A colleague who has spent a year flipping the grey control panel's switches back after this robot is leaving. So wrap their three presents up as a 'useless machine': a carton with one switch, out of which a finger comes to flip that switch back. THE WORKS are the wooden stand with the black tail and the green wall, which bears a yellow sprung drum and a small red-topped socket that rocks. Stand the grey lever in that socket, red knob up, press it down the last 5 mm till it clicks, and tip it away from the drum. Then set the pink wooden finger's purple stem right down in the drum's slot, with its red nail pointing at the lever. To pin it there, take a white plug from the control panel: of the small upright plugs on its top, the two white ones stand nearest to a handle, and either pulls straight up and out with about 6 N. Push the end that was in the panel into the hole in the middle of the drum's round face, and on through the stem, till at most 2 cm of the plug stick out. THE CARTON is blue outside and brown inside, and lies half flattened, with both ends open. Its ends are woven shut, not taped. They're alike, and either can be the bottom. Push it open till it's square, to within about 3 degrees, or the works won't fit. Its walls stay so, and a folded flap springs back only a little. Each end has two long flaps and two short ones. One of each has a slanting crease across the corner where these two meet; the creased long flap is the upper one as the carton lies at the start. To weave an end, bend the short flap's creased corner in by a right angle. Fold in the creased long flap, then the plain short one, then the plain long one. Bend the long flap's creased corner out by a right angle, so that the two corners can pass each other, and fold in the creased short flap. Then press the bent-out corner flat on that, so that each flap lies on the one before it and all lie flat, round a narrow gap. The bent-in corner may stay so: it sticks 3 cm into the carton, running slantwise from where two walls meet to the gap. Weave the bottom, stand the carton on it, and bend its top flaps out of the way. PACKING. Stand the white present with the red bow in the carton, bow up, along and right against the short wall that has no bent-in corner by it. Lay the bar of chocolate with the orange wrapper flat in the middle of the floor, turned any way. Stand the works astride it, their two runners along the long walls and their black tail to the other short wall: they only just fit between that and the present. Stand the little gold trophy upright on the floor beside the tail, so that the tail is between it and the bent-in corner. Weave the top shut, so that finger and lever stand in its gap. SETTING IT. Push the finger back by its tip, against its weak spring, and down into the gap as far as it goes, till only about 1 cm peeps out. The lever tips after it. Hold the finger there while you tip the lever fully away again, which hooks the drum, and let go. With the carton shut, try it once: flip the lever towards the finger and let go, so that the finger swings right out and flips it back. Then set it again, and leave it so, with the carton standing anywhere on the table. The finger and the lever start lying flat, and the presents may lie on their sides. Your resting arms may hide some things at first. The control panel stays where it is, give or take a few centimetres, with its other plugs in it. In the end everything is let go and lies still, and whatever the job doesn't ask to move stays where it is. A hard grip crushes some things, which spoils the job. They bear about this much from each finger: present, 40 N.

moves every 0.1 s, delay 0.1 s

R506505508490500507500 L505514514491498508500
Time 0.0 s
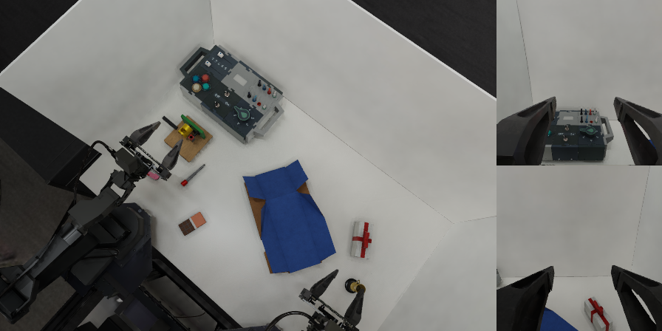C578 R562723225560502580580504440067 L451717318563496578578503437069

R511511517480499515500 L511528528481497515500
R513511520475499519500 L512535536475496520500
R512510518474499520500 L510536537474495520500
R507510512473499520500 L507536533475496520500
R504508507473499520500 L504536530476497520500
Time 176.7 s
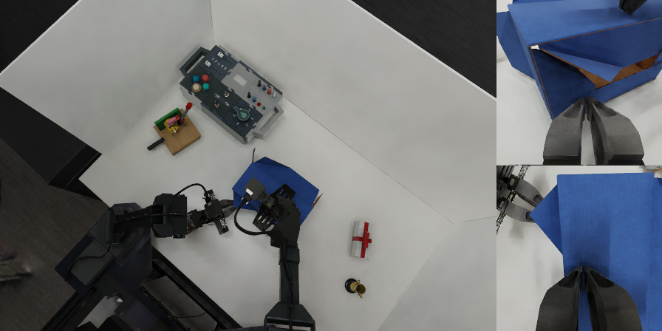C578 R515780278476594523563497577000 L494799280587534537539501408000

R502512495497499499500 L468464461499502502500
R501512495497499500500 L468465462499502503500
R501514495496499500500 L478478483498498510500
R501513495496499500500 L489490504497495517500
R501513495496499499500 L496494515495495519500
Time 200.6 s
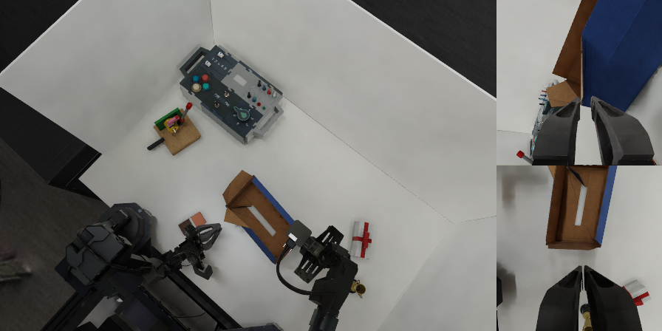C578 R540749245476595519563501578000 L480778261577528558505587452011

hold
hold
hold
hold
hold
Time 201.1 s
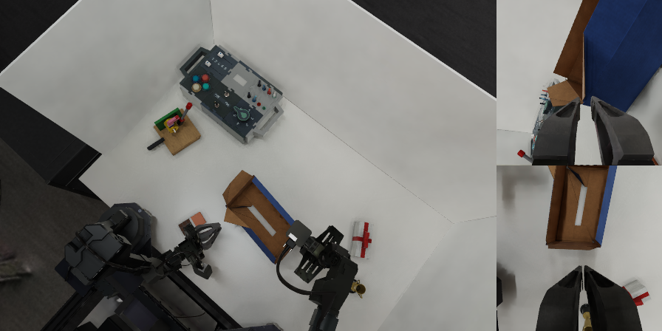C578 R540749245476595519563501578000 L479777261577528558505588452011

R487510510505499504500 L500479500499499500500
R473520521509498509500 L499457502499498501500
R463528527512499512500 L495459514498488502500
R458531527512500513500 L492473526496479503500
R458532526511504513500 L489489533495472506500
R458534524511507513500 L486496536494468508500
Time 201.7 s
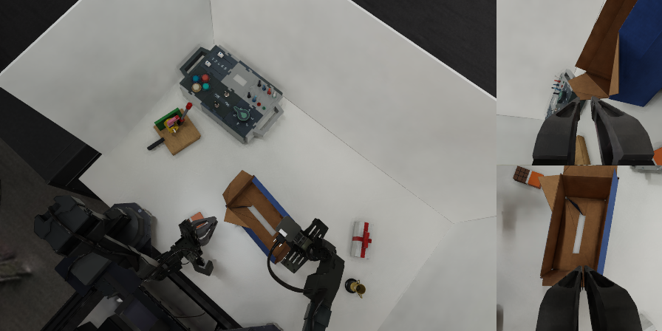C578 R528758254463587533563498577000 L476765267566531568507588453011

R462539519509511512500 L482502532492467510500
R467544514506515510500 L481504527490468511500
R480530507503511506500 L480506520487470512500
R489516501501506503500 L480508515485471512500
R496505499 L482510507482473511500
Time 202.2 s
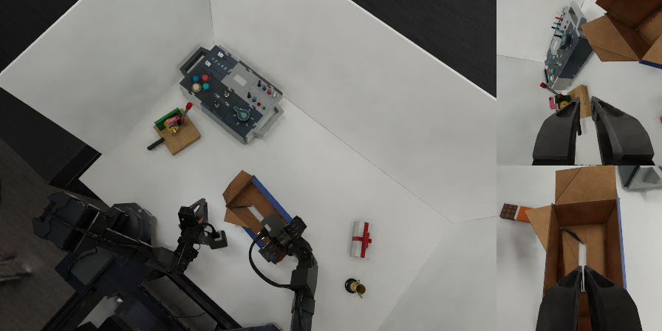C578 R516772262458577549574498567000 L467766280521549584513584448011

R497503499 L484511502480474510500
R497502498 L488511495477476510500
R496502498 L492511491475477509500
R497502498 L498511486473480507500
R498501499 L503510483472481504500
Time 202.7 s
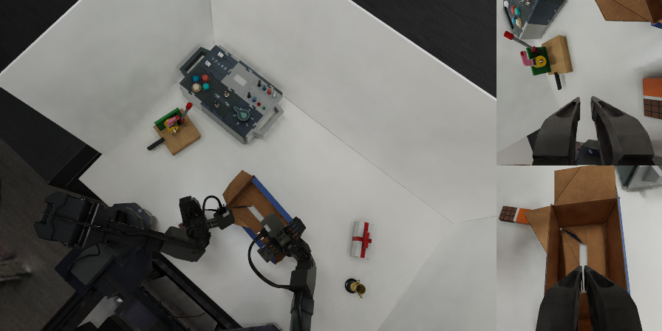C578 R515773262458576549575499566000 L458771279481574564522567429011

L511507480470483501494
L518506479469484499494
L527502479469485495491
L532500480469486492495
L540495484469487488500
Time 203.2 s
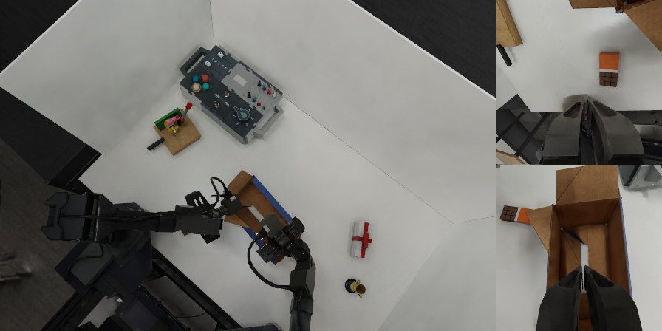C578 R515773261458576549575499566000 L462774270468593519539531413000

L545492487470487486500
L552487494472487482500
L556485499474488479500
L561480509477488475500
L562477516478487474500
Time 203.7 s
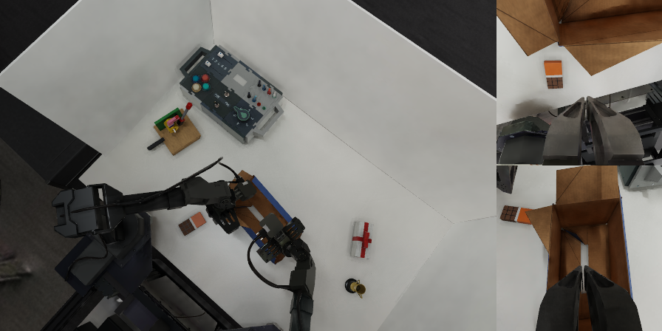C578 R515773261458576549575499566000 L479771265490596473555482418000

L563473525482486472500
L562471532484485471500
L557478531488487474500
L552486527491488477500
L544506509496492485500
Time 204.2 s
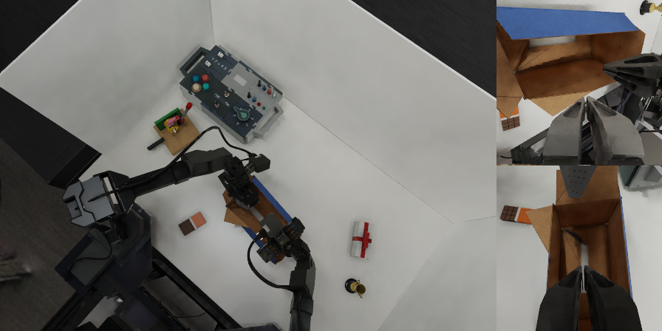C578 R515773261458576549575499566000 L502762274530582451554443438000

L537522494499495492500
L533533482500498496500
L531538475501500497500
L520526484
L511511494
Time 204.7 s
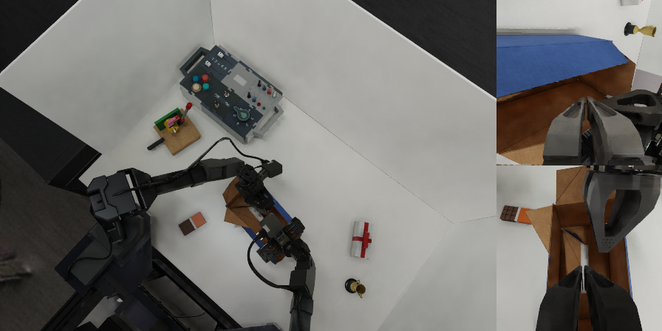C578 R515773261458576549575499566000 L515774269539577450552437443000

L507500502
L505499505
L505499505
L505498504
L504497504
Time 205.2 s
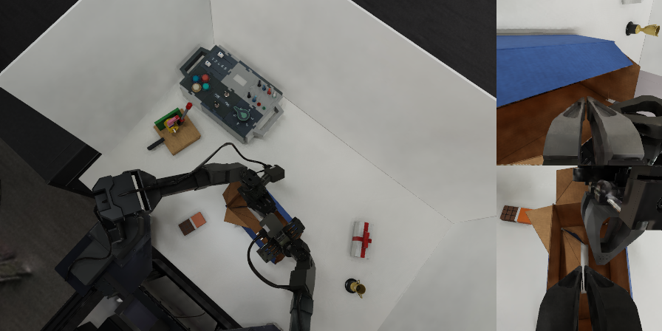C578 R515773261458576549575499566000 L516776267540577451552437442000

L503498503
L502498502
L501498501
hold
hold
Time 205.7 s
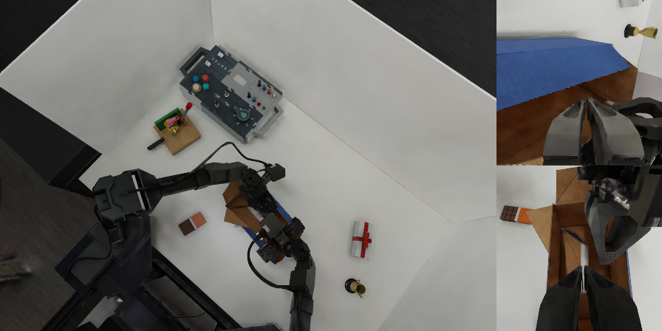C578 R515773261458576549575499566000 L517775268541577451551436442000

hold
R500513499499499500500 L500512502
R499526498 L499525503
R493522493 L505520508
R486511486 L510508512
R480499483 L516495516
R478491482 L518489519
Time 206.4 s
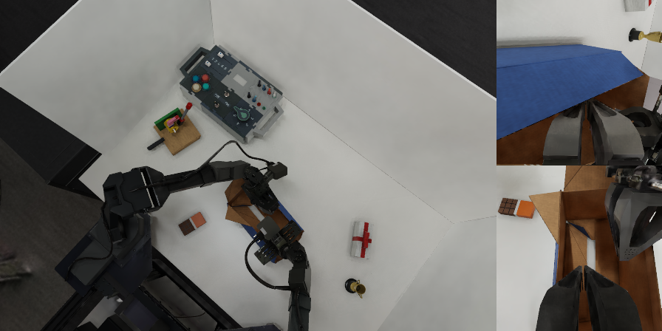C578 R512780258458577548575500566000 L520780271541577451550436442000

R479492483 L518491519
R481496483 L517495516
R484499486 L515497514
R489500490 L509499509
R491501492 L506501508
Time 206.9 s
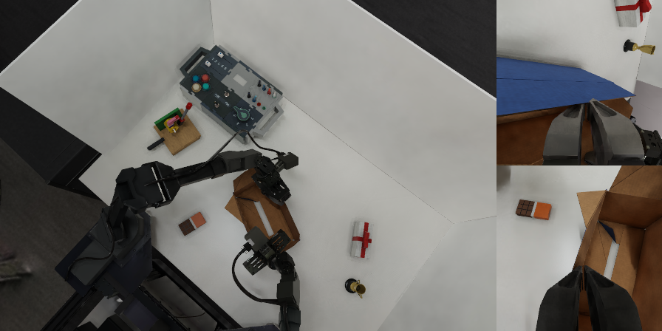C578 R505779252458577548574499567000 L527778278541577451550436442000

R492502493 L506502507
R491503493 L507502507
R491503493 L506502506
R491504493 L506501507
R491504493 L506502507
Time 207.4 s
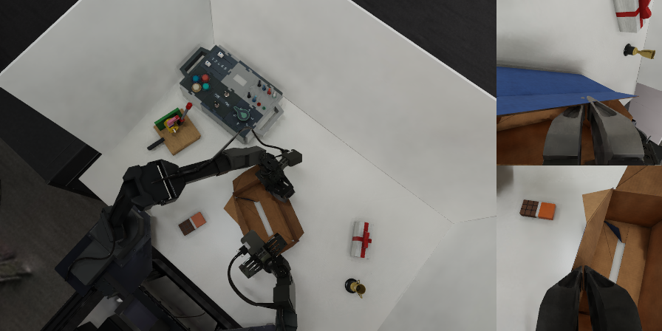C578 R502780250458577549575499566000 L530779280541577451550436442000

R492504492 L505501507
R493503494 L503501506
R495501496 L501500505
R496501496 L500499504
R496501497 L500498504
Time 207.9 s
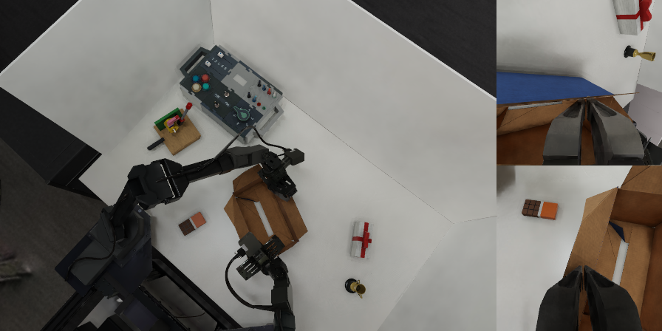C578 R501780249458577549575499566000 L532780281540577450550436441000

R496501497 L500499504
R496501497 L500499504
R497500497 L500498503
R498500498
hold
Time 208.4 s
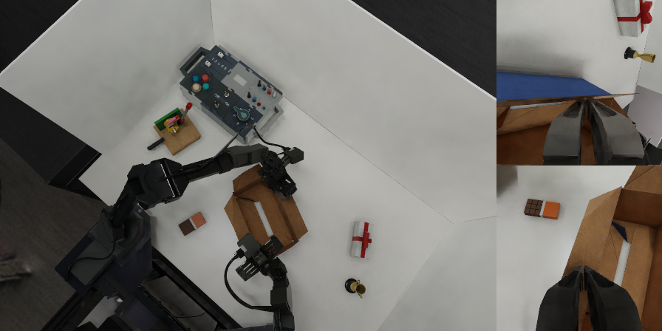C578 R500781248458577548575499566000 L532780282541577451551436442000

hold
hold
R508500507495499501500 L497497500501511498500
R516501514492499501500 L495495501503521496500
R517501510485500499500 L490495503504528496500
R517501503479502497500 L488495503503530496500
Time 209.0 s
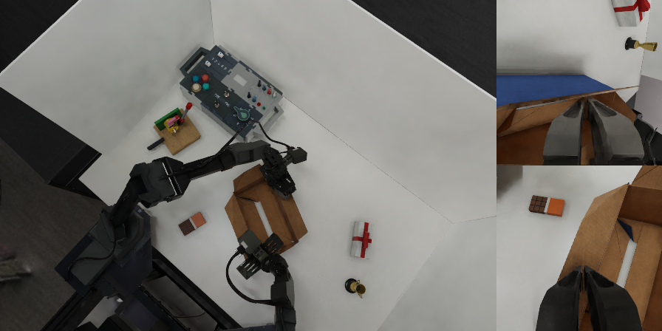C578 R501781249455580541573506568000 L531778283535577447540436434000

R520502498476504491500 L486495503503531496500
R525502496476505486500 L485494505502531496500
R534499499479508481500 L483494507501531496500
R540496501481510477500 L481493509501531496500
R546491506485513474500 L478493511500531496500
